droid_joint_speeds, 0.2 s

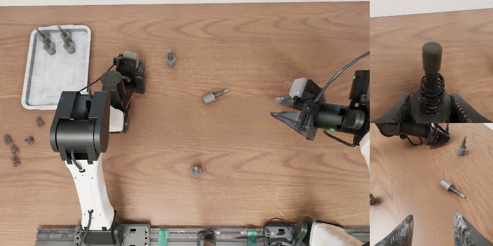R joints -11 77 57 -49 -58 -65, 291 -164 215, 36 79 -49, 91 -41 1, 36. L joints -1 131 51 61 13 4, 517 211 25, 92 -23 -33, -24 -97 0, 26. Camera 28 39 888, 32 2 -95, 0 -100 -2

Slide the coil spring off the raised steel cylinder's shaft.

[0.99, 0.48, 0.42, 0.30, 0.25, 0.34, 0.63, 0.01, -0.07, -0.01, -0.03, 0.06, 0.01, 1.00]
